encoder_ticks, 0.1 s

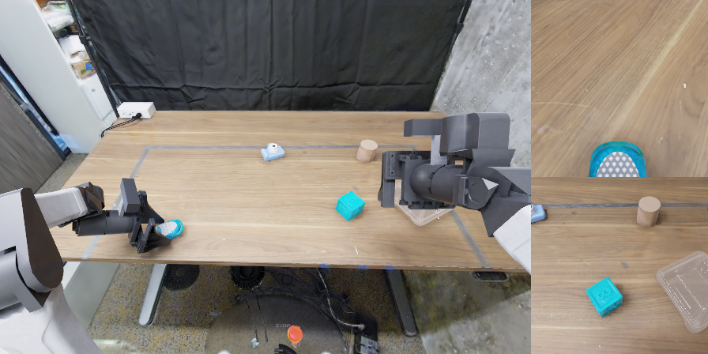R joints 0 73 71 -41 0 0, 339 -252 222, 74 -1 -67, 0 -100 1, 73. L joints 27 115 73 -44 57 84, 375 310 27, 42 -73 -54, -86 -51 3, 74. Camera 12 11 625, 69 2 -72, 2 -100 -1
2045,2873,2859,1586,2049,2045,73,2358,3352,2873,1545,2698,3003,74

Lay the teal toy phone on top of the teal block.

2045,2873,2859,1586,2049,2045,73,2347,3354,2855,1585,2692,2979,74
